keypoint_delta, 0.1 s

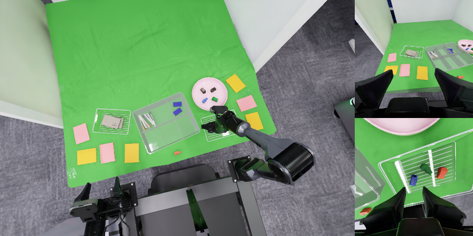R 201 825 127, 1 100 -1, 100 -1 -3, 39. L -283 632 -107, -18 51 84, 98 3 19, 100. Camera 884, 0 97 22, 100 0 0

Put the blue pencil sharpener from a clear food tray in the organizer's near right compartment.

R499500502503499500494500499
